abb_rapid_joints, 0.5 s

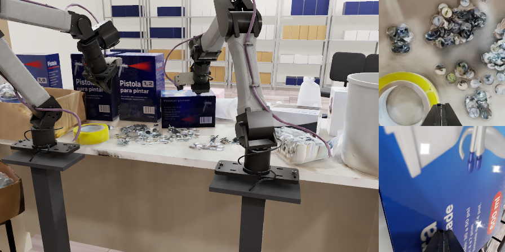R joints 33 115 83 -14 9 -81, 466 -42 140, 66 23 -72, 67 25 70, 0. L joints -30 60 48 -52 -12 -23, 231 218 179, 48 -3 -88, -8 -100 0, 0. Camera -741 -349 392, 92 26 -30, 27 -96 0
T_ROB_R: MoveAbsJ [33.0,115.0,83.0,-14.3,9.2,-81.3], vmax, fine, tool0;
T_ROB_R: g_MoveTo 0.0;
T_ROB_L: MoveAbsJ [-29.6,59.8,48.4,-52.2,-12.3,-22.6], vmax, fine, tool0;
T_ROB_L: g_MoveTo 0.0;

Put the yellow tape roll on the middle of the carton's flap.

T_ROB_R: MoveAbsJ [30.3,103.4,75.5,-19.3,10.4,-79.8], vmax, fine, tool0;
T_ROB_R: g_MoveTo 28.2;
T_ROB_L: MoveAbsJ [-29.8,54.5,34.4,-43.5,-12.6,-23.3], vmax, fine, tool0;
T_ROB_L: g_MoveTo 33.4;
